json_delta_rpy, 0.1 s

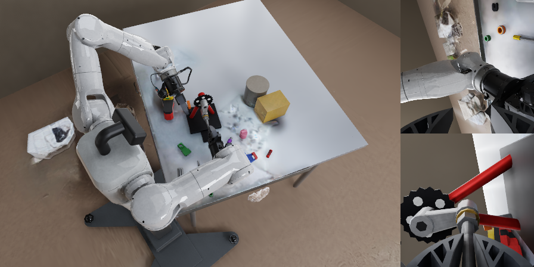R 421 61 108, 37 93 0, -18 8 -98, 10. L 333 114 266, -10 -86 -50, 29 45 -84, 42. Camera -6 -449 1199, 30 41 -86, 81 -59 0

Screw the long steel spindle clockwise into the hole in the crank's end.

{"right": {"position": {"x": 0.4, "y": -0.1, "z": 0.4}, "rotation": {"roll": 2.8, "pitch": 7.0, "yaw": -0.1}, "grip": 0.00}, "left": {"grip": 0.48}}
